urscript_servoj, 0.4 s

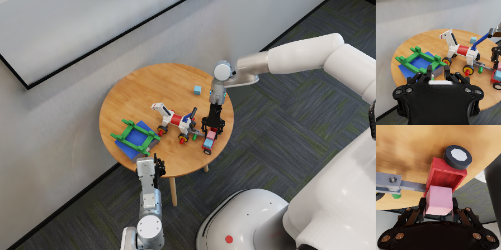R joints 86 8 -127 -45 -128 26 -66, 428 -14 61, -37 44 -82, -76 -65 0, 34. L joints -18 84 56 -111 -65 -15 -1, 448 247 180, 79 -52 -34, -55 -83 -1, 20. Camera 134 358 932, 38 -33 -86, -64 -77 0
servoj([1.4967, 0.1416, -2.2188, -0.7793, -2.2359, 0.4479, -1.1533]) # right
rq_move(134) # right
servoj([-0.3177, 1.4709, 0.9720, -1.9335, -1.1321, -0.2601, -0.0215]) # left
rq_move(181) # left

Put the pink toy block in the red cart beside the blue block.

servoj([1.4704, 0.1263, -2.2230, -0.7464, -2.2408, 0.4619, -1.1492]) # right
rq_move(255) # right
rq_move(180) # left
